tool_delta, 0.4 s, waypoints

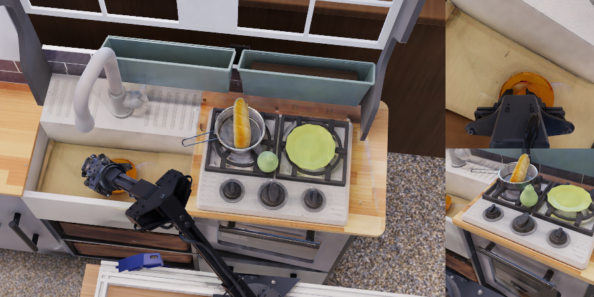R -230 1335 519, 1 95 30, 93 -12 35, 21. Camera 1257, 0 92 40, 100 0 0

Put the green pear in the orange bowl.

R514502459500500500499
